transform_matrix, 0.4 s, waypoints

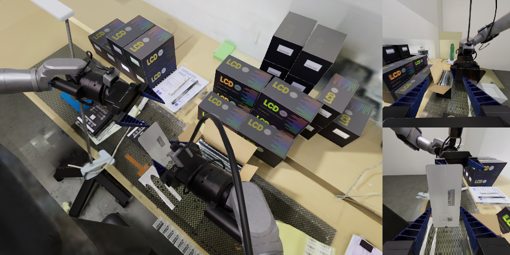R 300 -31 173, 0 95 -30, 100 0 0, 73. L 358 47 241, 21 -98 4, -98 -21 2, 87. Camera 176 -238 749, 37 30 -88, 63 -78 0
right matrix: -0.002 1.000 0.002 0.300 0.303 -0.002 0.953 -0.031 0.953 0.003 -0.303 0.173; gripper: 0.073
left matrix: 0.008 -0.977 0.215 0.358 0.041 -0.214 -0.976 0.047 0.999 0.017 0.039 0.241; gripper: 0.087

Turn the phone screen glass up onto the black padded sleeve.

right matrix: -0.001 1.000 0.006 0.308 0.192 -0.006 0.981 -0.029 0.981 0.003 -0.192 0.183; gripper: 0.068
left matrix: 0.004 -0.988 0.154 0.348 0.054 -0.154 -0.987 0.038 0.999 0.012 0.053 0.241; gripper: 0.088
